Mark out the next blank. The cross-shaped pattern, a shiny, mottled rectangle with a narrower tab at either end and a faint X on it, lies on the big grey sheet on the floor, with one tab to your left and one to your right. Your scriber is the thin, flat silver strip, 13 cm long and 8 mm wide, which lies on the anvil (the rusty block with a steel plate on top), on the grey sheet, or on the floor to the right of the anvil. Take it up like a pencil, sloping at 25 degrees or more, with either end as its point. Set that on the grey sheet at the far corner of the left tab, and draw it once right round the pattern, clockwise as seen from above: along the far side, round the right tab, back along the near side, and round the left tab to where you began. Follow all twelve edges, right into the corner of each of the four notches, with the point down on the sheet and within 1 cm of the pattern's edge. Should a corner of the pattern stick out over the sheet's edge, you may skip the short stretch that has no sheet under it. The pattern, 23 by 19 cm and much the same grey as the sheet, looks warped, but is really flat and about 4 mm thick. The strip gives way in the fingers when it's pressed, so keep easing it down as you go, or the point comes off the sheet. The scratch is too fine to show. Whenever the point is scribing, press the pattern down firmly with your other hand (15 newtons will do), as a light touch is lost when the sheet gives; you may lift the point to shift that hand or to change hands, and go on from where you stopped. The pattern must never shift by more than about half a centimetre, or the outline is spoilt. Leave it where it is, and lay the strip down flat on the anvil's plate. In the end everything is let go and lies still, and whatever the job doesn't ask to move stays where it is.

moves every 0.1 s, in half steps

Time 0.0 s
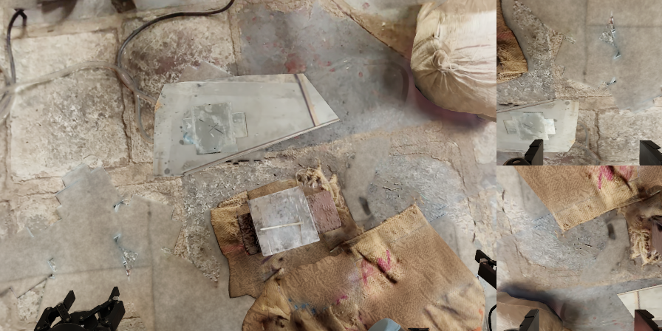C582 R632693231496588548400499494087 L419691212497587549400501492087

R474510504497512503500 L509510516496486495500
R448520507494526506500 L518520532493474490500
R402538513486548510500 L534536563487450479500
R363554519481566514500 L547550586483430472500
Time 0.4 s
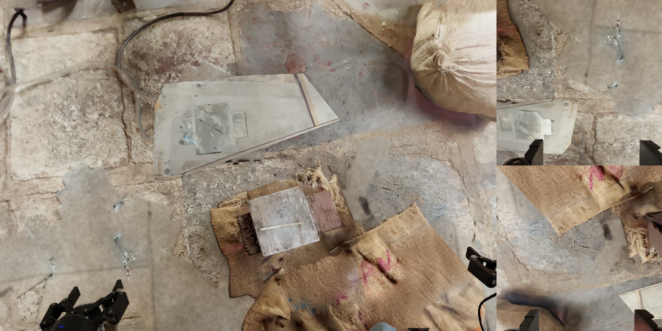C582 R628694231498589546400498500087 L420693214496588547401503485087

R335566521476578518500 L557560604481416466500
R317572522475586520500 L564566614478406463500
R305574524475592520500 L568570619478402461500
R297576526475596520500 L568572621477400459500
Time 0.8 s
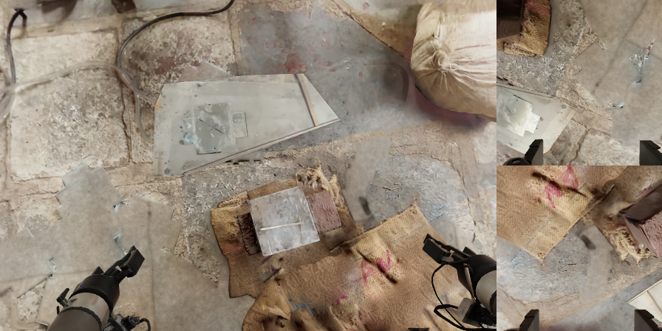C582 R607703234504594535407491536087 L428701228494593536417515446087

R291578526473598521500 L571572623475400459500
R284580526473600521500 L569574623475400459500
R282582525471602521500 L569572625475400459500
R281582523470602519500 L569574625475398459500
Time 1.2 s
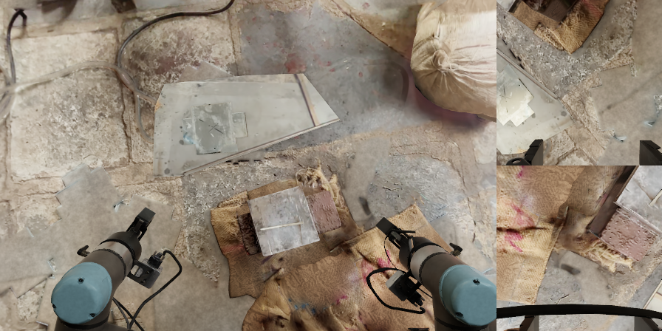C582 R583712237507597522429489570087 L436710243497597524450520416087

R283582522470600519500 L569574625475398459500
R287580523470598519500 L569574625475398459500
R298590522472588519500 L569572625475398459500
R308602521476580518500 L569572625475398459500
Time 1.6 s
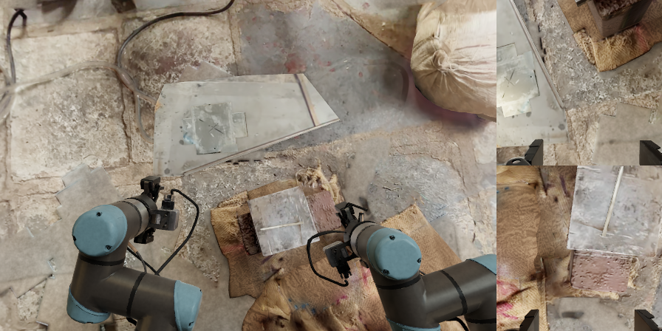C582 R557722240504600507464495593087 L444719258506599515493515401087

R332626518481560512500 L572572627475400459500
R353648518488542508500 L572572627477400459500
R395620513493524504500 L554554596482424468500
R433588508497514503500 L537538566487448479500
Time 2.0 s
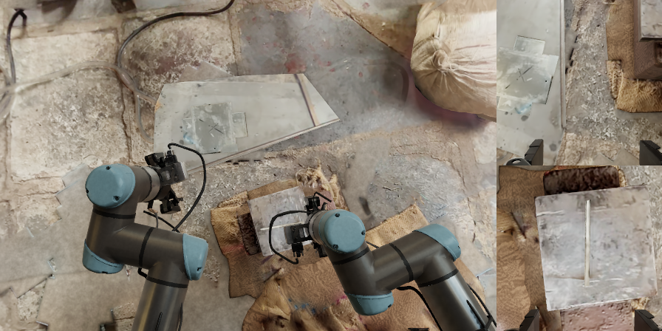C582 R540737243500600501484499599087 L452727272517598510533504406087

R463554503498506501500 L520520538492470488500
R482528501 L510510520496484495500
R492514500 L505504511499492496500
R496508499 L502500506
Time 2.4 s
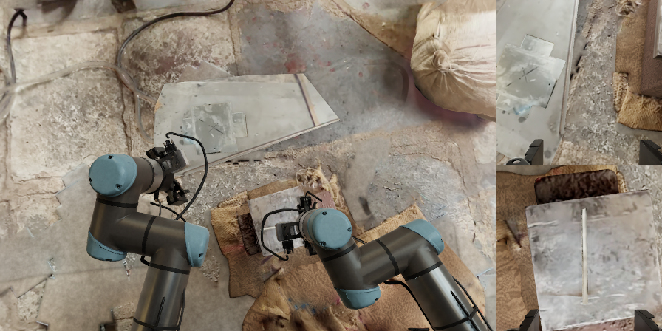C582 R536741243500600500485500599087 L454729276520598509542500409087

R498504499
hold
hold
hold
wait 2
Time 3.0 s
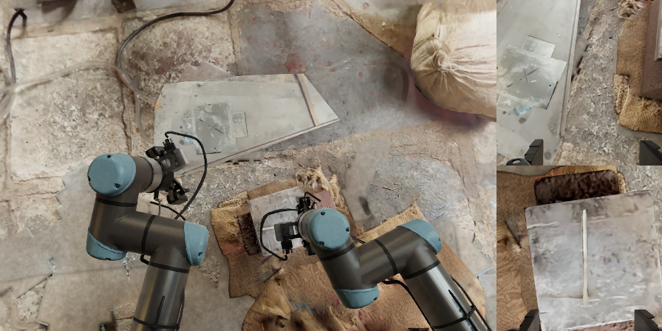C582 R536742243500600500486500599087 L454729276521597509543500410087

hold
R501528502500500500460
R497556503500498500460
R497572505500498500460
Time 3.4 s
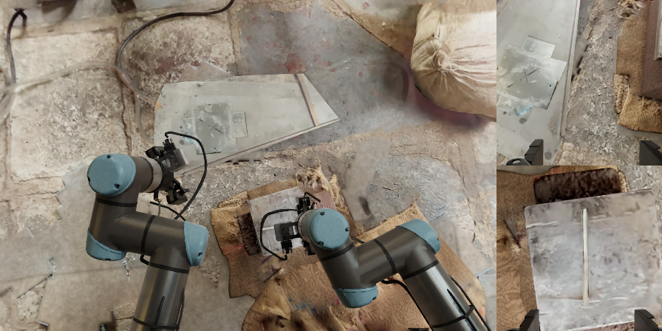C582 R536744243500600500485500599084 L454729276520597510543500410087

R495580504
R497570503500498500460
R496560501500500500460
R498546501500500500470
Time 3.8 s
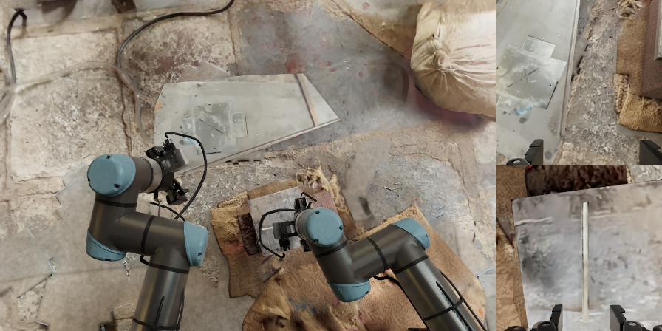C582 R536753243500600500485500599046 L454729276520597510543500410087

R498536501500500500475
R500526500500500500478
R500518500500500500487
R500512500
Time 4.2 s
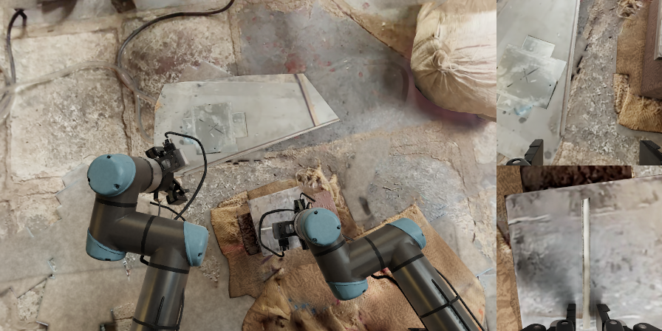C582 R536756243500600500485500599022 L454729276520597509543500410087

R498508501
R498506501
hold
hold
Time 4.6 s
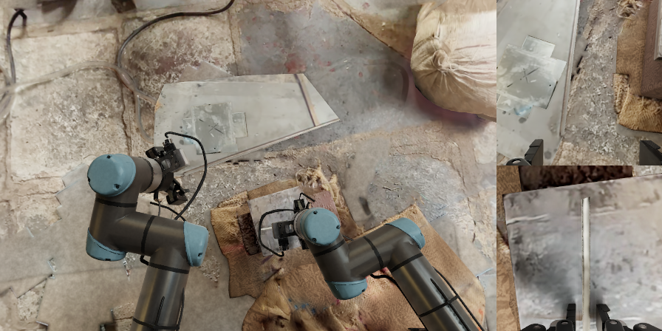C582 R535757243500600500485500599022 L454729276520597509543500410087

hold
hold
R500500500500500500478
R500500500500500500478
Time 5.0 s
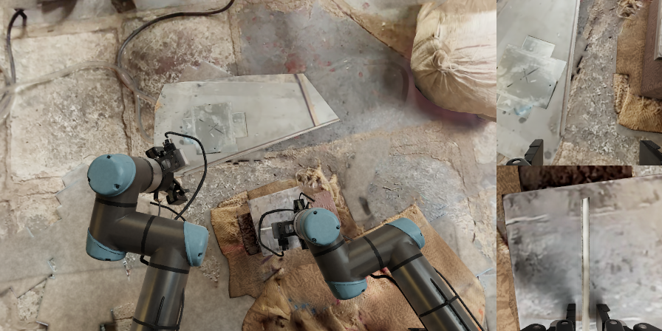C582 R535757243500600500485500599022 L454729276520597509543500410087

R500500500500500500478
hold
R501496498498500501485
R503490495500500500494
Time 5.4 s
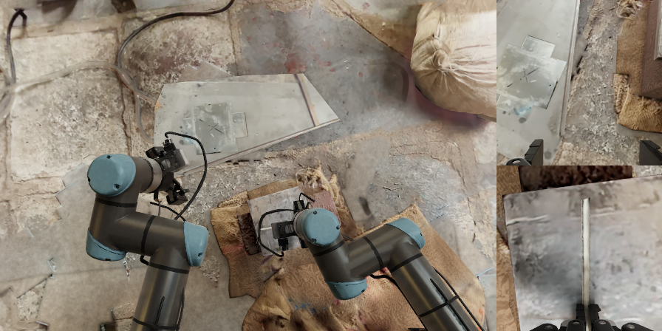C582 R535757243500600500485500599006 L454729276520597509543500410087

R503490495500500500494
R503490497500500500494
R501490498
R502492499
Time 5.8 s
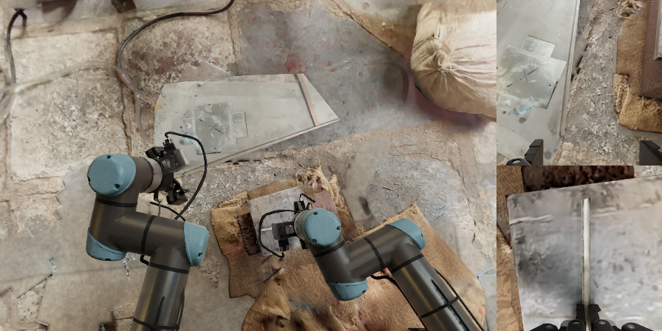C582 R535756243500600500485500599006 L454729276520597509543500410087

R500494500
R500494500
R500494500
R500494500
hold
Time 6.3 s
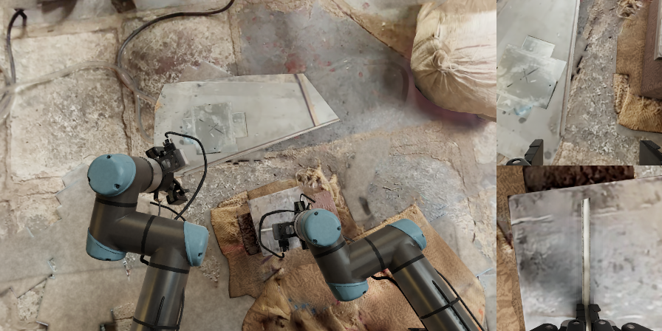C582 R536756243500600500485500599006 L454729276520597509543500410087

hold
hold
hold
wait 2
R500488500 L511506507503500495460
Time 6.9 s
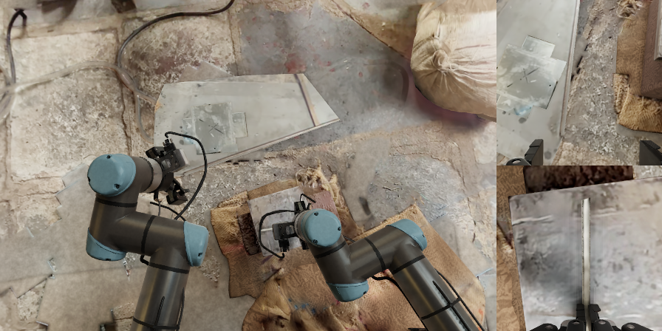C582 R536755243500600500485500599006 L454729276520597509543500410087

R500474500 L519510515505500488460
R499426509499500502494 L536518529510500478460
R495382516499498504494 L547526538513500469490
R481404562496494514494 L556530548518500463460
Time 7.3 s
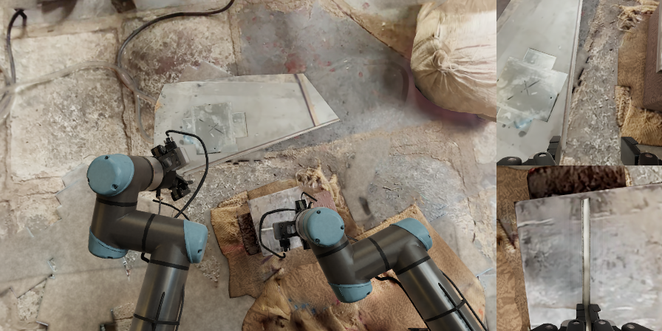C582 R535748244500600500484500599006 L458731279528595513543500410053

R466442607494488523494 L562534552521500458473
R454490646490484530494 L562534554520500456485
R447528671490482535494 L565534555520500454485
R443550685488480537494 L565534555520500454500
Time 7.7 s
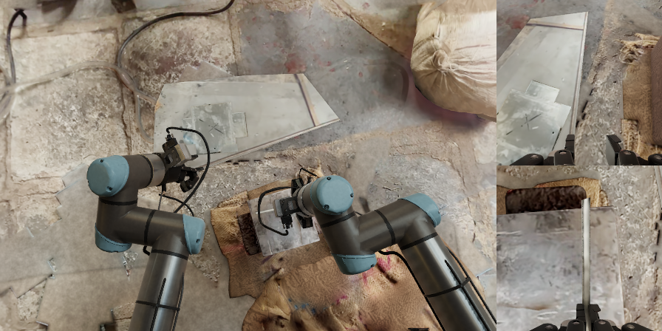C582 R530744259489599496478501598006 L466734286545587521543500410032

R443560691488480537494 L565534555521500454500
R442566693488478537494 L565534555521500454500
R442570693489478539494 L564534554521500454500
R442570693487478540494 L566534553522500456500
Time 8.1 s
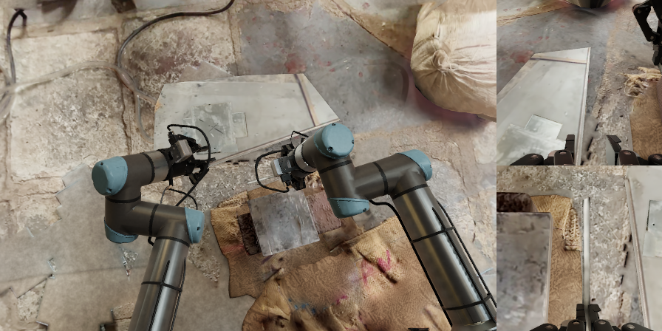C582 R523751282474596490470502595006 L474738293560574529543500410032

R442572693487478540494 L566536553520500456500
R442572693487478540494 L566536553520500456500
R442572693487480540494 L564536554520500454500
R456556645490484530494 L548528540515500466500
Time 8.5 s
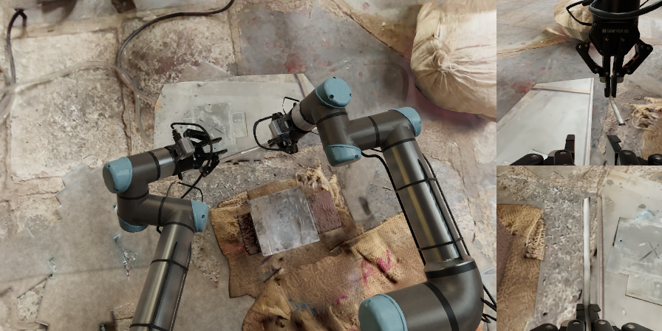C582 R517758303461591483462501592006 L481742299571561534543500410032

R471540597494490521494 L533518526509502476500
R485526553497494511494 L517508514506502486500
R493516525497498505494 L508504506504500493500
R497510511 L503502503
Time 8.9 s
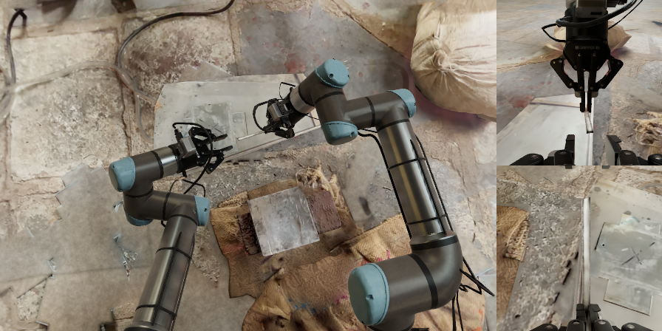C582 R513762315455587479458500591006 L485744302577552536542500409032

R499508504
R501506502
hold
hold
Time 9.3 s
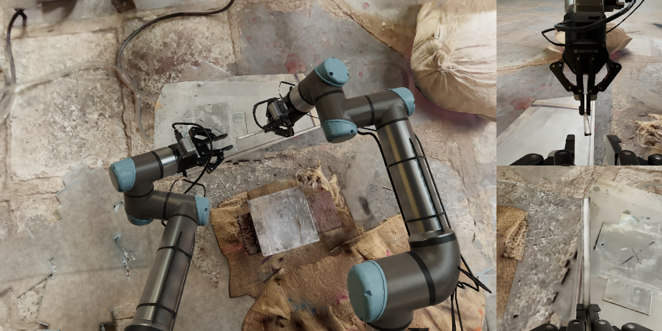C582 R513763315454586478458501591006 L485744303578551537543500410032

hold
hold
hold
hold
R500496500
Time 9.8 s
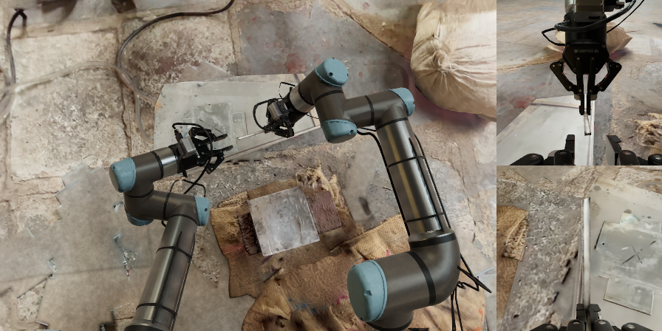C582 R513764315455586478458501591006 L485745302577551537543500410032

R500494500
R498494501
R498496501
hold
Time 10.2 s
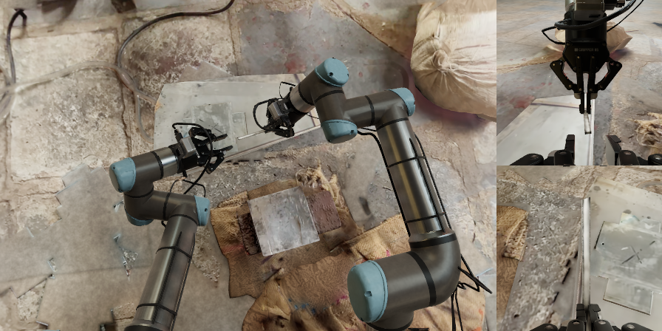C582 R513763315455586478458501591006 L485744302577552537543500410032

hold
hold
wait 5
L522514512
L547528523
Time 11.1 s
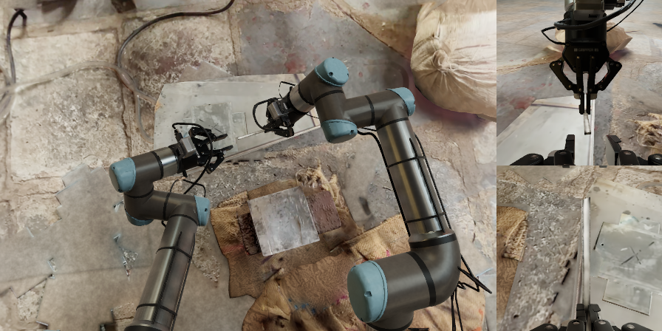C582 R513762315455586478458501591006 L486744303578551537543500410032

L562538531
L569546533
L559542530
L549536525
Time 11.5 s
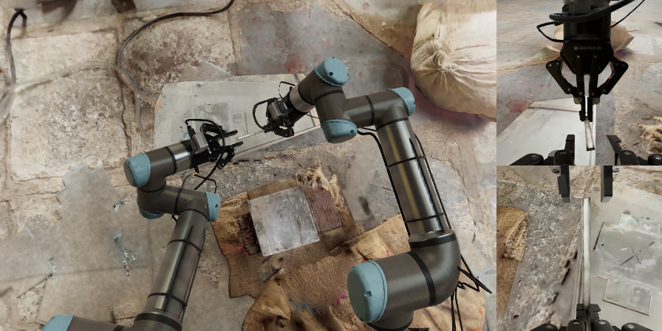C582 R513763315455586478458501591006 L493749306578551537543500410032

L534526517
L522518510
L512512505
L505508503
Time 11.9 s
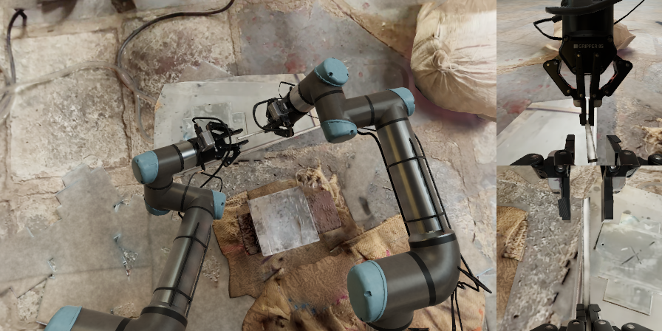C582 R513763315455586478458501591006 L496751308578551537543500410032

L502506501
hold
hold
hold
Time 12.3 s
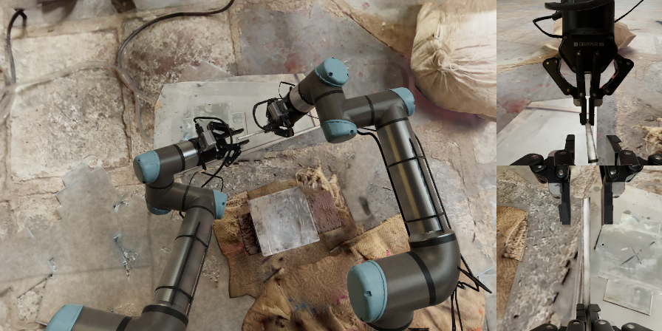C582 R513763315455586478458501591006 L497752308577551537543500410032

hold
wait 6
L499498498500500500467
L500498500500500500467
L500500500500500500467
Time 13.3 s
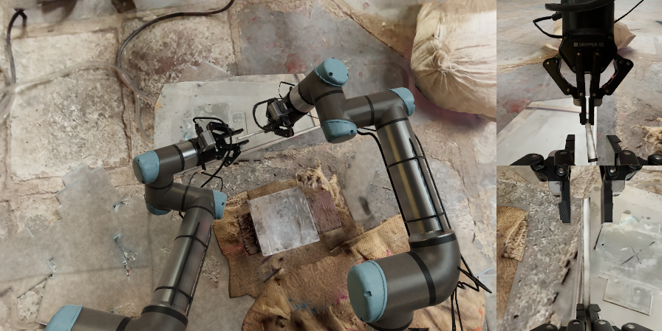C582 R513763315455586478458501591006 L497751308577551537543500410032

hold
L500500500500500500481
L500500500500500500492
L500500500500500500492
L500500500500500500492
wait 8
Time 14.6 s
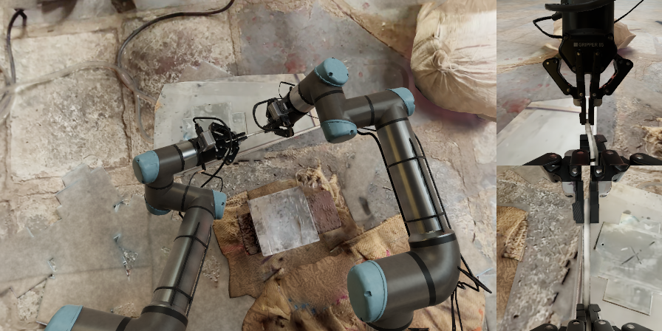C582 R513763315455586478458501591006 L497751308577551537543500410008

R504492501500500500526
R507486502500500500526
R517468507500500500526 L473508508499502502492
R524452511502500499526 L447516518496502507492
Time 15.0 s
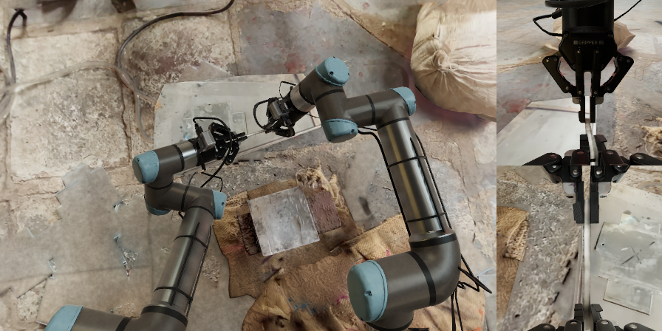C582 R513762315455586478458501591009 L497751308578551537543500410008

R507464510485522500523 L399530533493504512492
R485482505471544500507 L363542546493506517492
R463500501456566501500 L333550555491508519492
R449520497446580500500 L316556560492508521492
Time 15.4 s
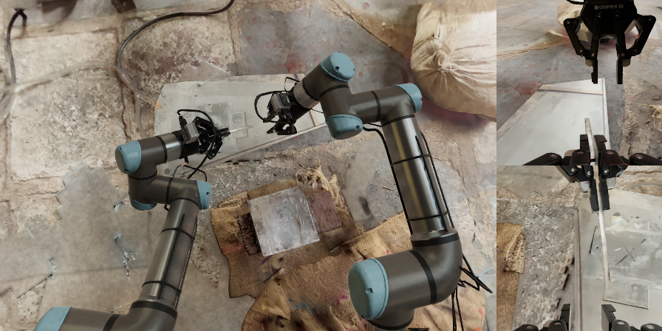C582 R513758316451584477472510595032 L481756313575558533541500409008

R441528497439588500500 L307558561491510524492
R436532494437590500500 L302558562491510524492
R433534493435592501500 L302560562491510524492
R433534493435592501500 L300560563491510524492
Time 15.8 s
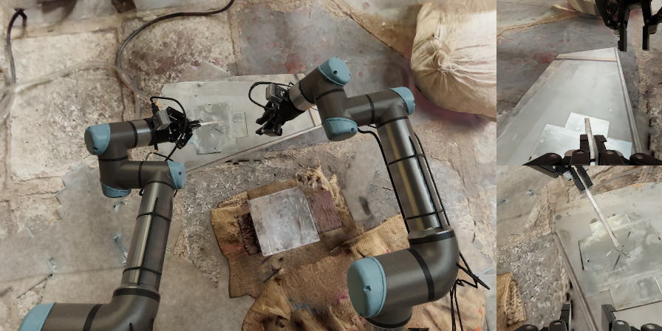C582 R506761316442578476508534594032 L458763321570566528537501407008

R433534493435594501500 L299560561491508524492
R433532493435594501500 L299560561491508524492
R434528495437594500500 L318580555490508522492
R434528495437592500500 L337600549491508519492
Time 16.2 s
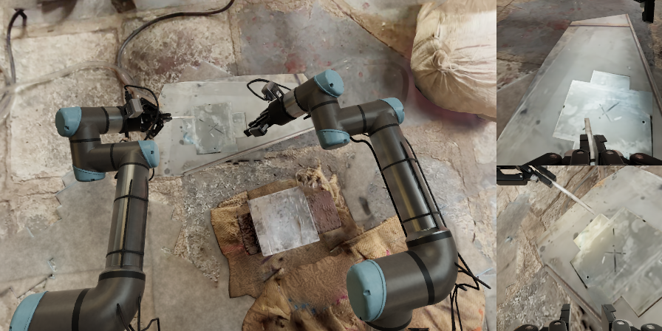C582 R498766316434572481542557571032 L434770328564574523534501406008

R434528495435592501500 L385584533493506512492
R433528493435592501500 L425562521496504507492
R429546492438590502500 L459538510
R425564494440590502500 L481520506
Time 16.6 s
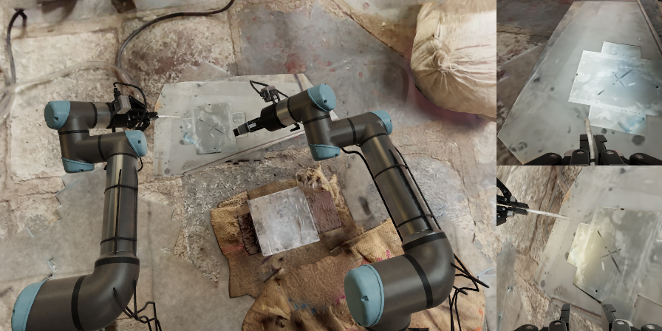C582 R490770315428569490562571533032 L423778332561577520532500405008

R422608492454568501500 L490512503
R422648492467548502500 L496506501
R441630493479528500500
R461598495487516500500
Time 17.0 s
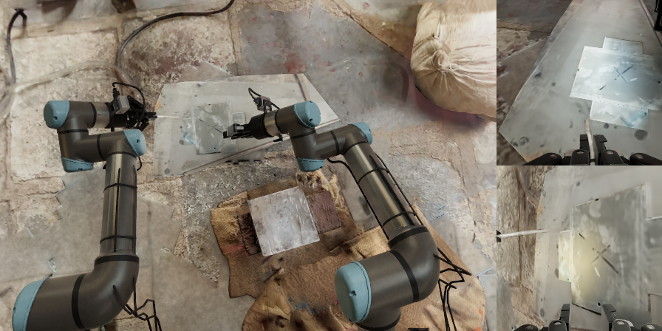C582 R481784315426567496567574506032 L422780332561577520532500405008

R478560496494508500500 L504498499
R489532497 L504498499
R493516498 L504498499
R498508499 L504498499
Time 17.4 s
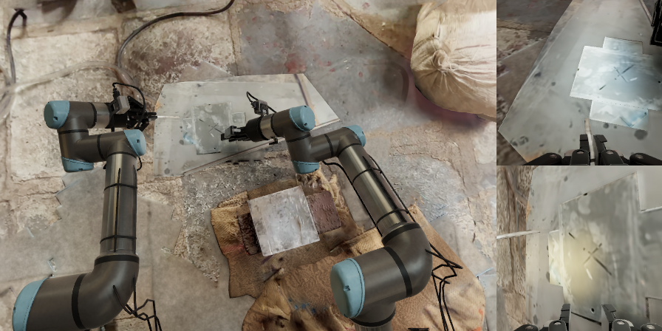C582 R479789315426567497567574503032 L422780332561577520532500405008

R498506499 L502496501
L502494501
L501496502
hold
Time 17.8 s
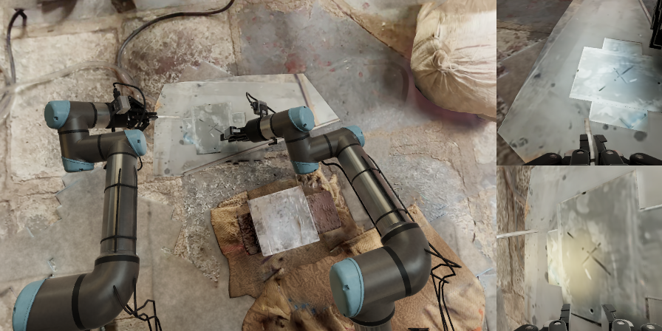C582 R479790314426567497567574503032 L422780332561577520532500405008

hold
hold
R500520500500500500468
R498544501500500500468
R496558501500500500468
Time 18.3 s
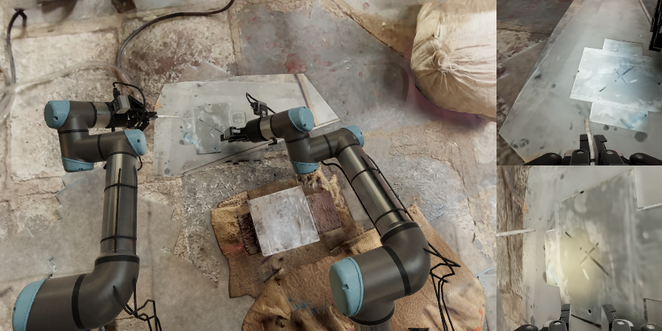C582 R479791314426567497567574503032 L422779332561577520532500405008

R496564501
R496554501500500500475
R496542501500500500489
R498530501
